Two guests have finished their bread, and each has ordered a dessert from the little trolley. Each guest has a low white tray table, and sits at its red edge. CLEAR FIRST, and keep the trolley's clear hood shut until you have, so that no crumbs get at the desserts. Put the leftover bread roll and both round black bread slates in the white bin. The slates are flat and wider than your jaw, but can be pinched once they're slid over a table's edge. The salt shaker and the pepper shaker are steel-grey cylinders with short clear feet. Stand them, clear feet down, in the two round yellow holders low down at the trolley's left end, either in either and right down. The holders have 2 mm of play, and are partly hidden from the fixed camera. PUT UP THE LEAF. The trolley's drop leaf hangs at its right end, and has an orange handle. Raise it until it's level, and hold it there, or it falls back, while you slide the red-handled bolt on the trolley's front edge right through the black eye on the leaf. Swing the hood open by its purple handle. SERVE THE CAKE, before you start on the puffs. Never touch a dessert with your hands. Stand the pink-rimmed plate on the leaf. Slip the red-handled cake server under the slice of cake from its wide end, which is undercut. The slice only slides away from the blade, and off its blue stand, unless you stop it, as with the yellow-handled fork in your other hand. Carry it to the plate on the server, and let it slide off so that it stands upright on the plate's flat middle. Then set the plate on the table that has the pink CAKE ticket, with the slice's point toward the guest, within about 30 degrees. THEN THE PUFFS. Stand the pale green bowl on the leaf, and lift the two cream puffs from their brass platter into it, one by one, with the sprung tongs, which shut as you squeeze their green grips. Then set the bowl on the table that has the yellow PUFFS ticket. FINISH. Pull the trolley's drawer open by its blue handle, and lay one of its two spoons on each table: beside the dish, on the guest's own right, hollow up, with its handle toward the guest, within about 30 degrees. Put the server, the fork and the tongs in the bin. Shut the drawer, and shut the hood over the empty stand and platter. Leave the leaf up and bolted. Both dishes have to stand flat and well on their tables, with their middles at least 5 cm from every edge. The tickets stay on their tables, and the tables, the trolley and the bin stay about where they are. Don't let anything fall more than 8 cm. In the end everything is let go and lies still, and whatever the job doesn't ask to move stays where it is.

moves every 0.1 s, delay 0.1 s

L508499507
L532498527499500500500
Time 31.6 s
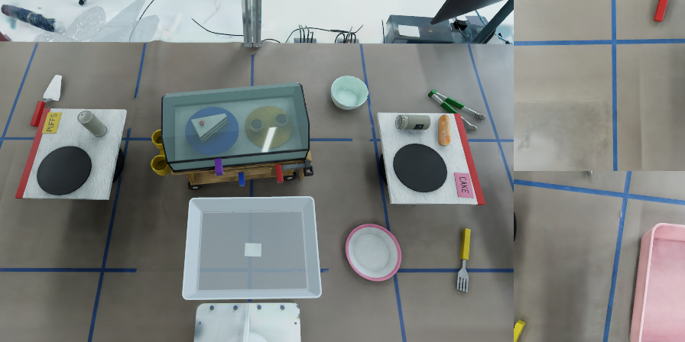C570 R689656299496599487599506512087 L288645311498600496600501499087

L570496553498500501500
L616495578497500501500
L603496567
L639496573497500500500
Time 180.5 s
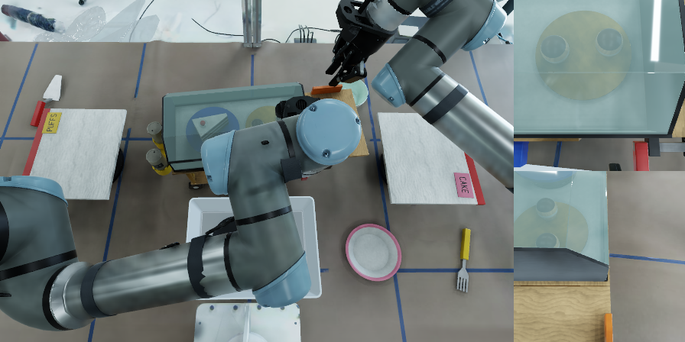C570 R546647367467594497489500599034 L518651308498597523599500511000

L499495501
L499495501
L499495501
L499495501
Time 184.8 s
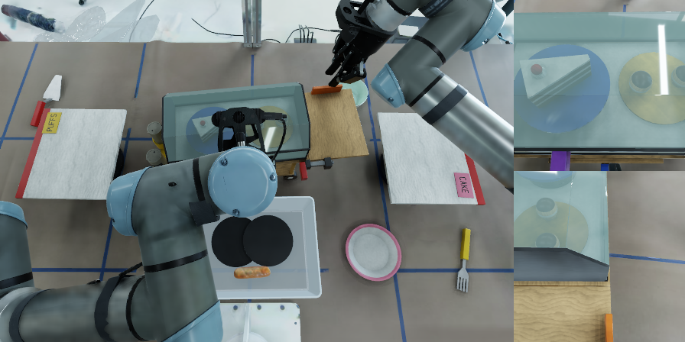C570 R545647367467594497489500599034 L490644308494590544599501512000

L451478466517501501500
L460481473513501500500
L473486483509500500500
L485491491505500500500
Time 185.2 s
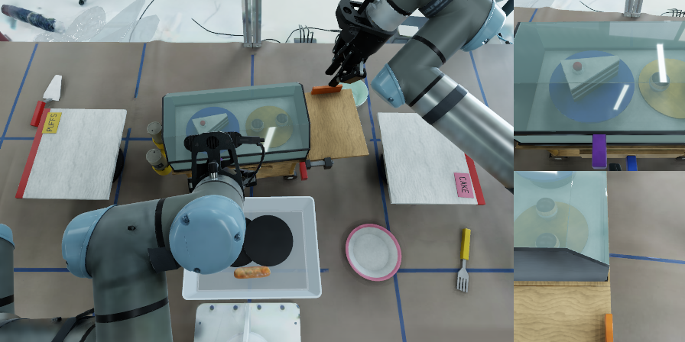C570 R545647367467594497489500599034 L480640300493584554599501511000

L493495496
L497497498
L498499499
hold
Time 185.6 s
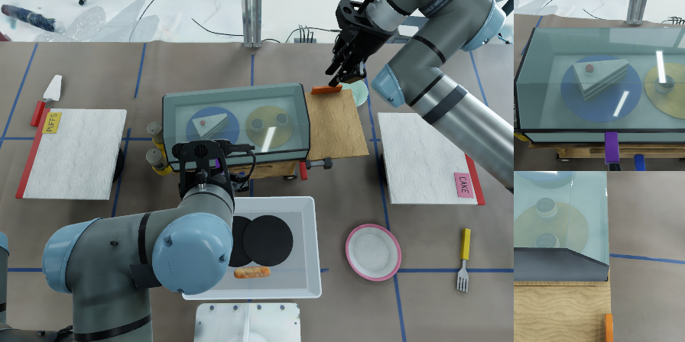C570 R545647367467594497489500599034 L477639299493582557599500511000

hold
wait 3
R504504493
R512513474500498499500
R525523446501496499500
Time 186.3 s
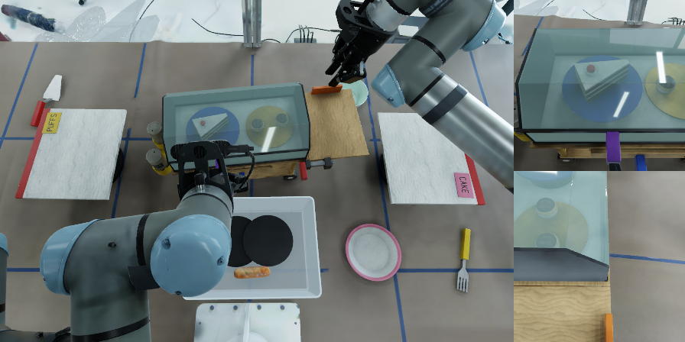C570 R546647367467594497489500599034 L477639299493582557599500511000

R538533415502494498500
R549534388502492497500
R541526406502493498500
R544518396502493498500
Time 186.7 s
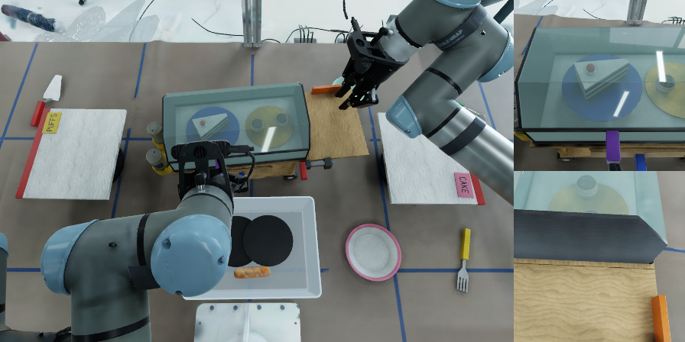C570 R553654350468595497485498599034 L477639299493582557599500511000

R544509396502493498500
R542502398502493498500
R535497414502494498500
R524496440502495499500
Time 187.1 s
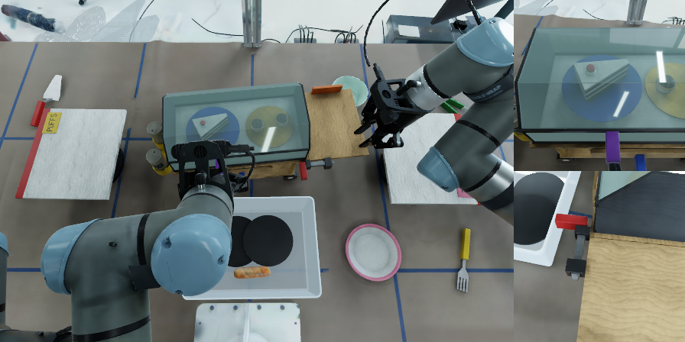C570 R564657326470595497479497598034 L477639299493582557599500511000

R514497463501497499500
R507499480
R503500489
R502501494
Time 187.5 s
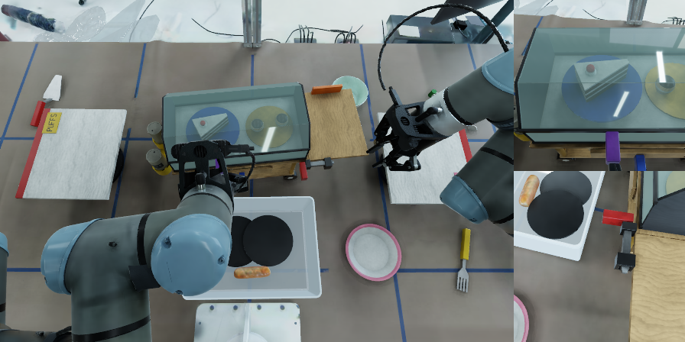C570 R568656315471596497476496597034 L477639299493582557599500511000

R501501496
R501501498
hold
hold
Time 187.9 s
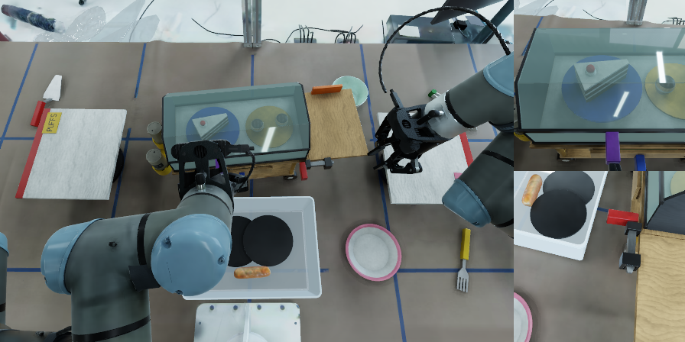C570 R569656314471596497476496597034 L477639299493582557599500511000

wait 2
R502508494501497500500
R509529475504489498500
R520555447508478495500
R533578416513465493500
R530566425511469494500
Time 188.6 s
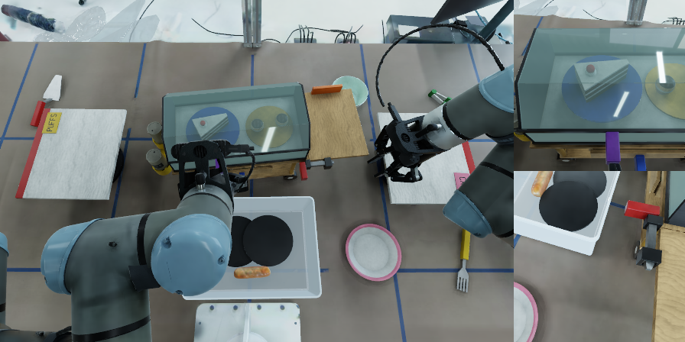C570 R571662308473596497468494595034 L477639299493582557599500511000

R540568406514461494500
R549560395516454494500
R541544415513462495500
R548535409515457496500
